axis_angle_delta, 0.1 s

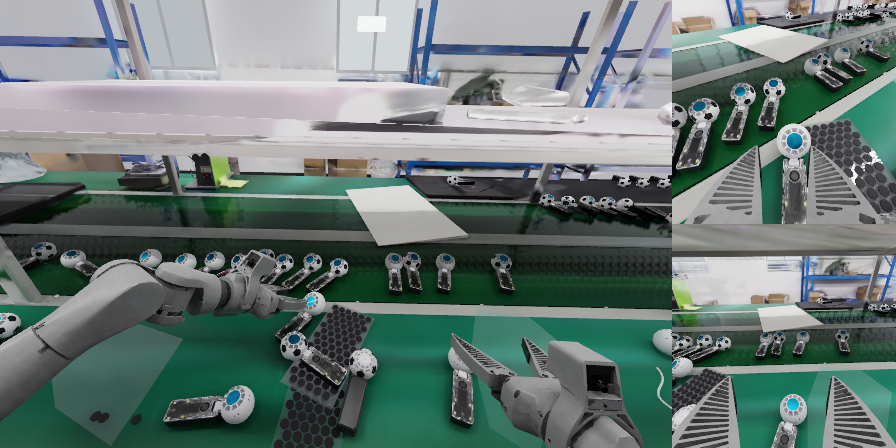R 212 -260 206, 93 -1 -38, -2 -100 -2, 119. L 415 139 104, 62 -44 -64, -58 -81 0, 64. Base. Camera -118 23 632, 87 1 -49, 2 -100 2

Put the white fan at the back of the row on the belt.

right position: 0.0 0.0 0.0
left position: -0.8 0.0 -0.4; rotation: -0.33 0.85 -0.41 0.4; gripper: 6.5
base: 0.0 0.0 0.0
